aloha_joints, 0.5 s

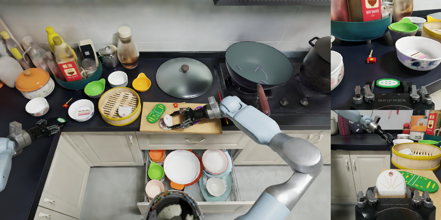R joints -122 -49 79 79 95 9 -60, 529 -9 50, -5 93 -36, 100 5 0, 66. L joints 73 29 -6 -73 -110 -7 47, 560 565 8, 78 -37 -50, -43 -90 0, 62. Camera 2 18 891, 58 0 -82, 0 -100 0
[1.279, 0.507, -0.105, -1.271, -1.919, -0.121, 0.828, 0.60, -2.132, -0.852, 1.386, 1.383, 1.653, 0.164, -1.046, 0.63]

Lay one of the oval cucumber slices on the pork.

[1.281, 0.507, -0.109, -1.269, -1.917, -0.120, 0.827, 0.11, -2.132, -0.852, 1.386, 1.383, 1.653, 0.164, -1.046, 0.24]
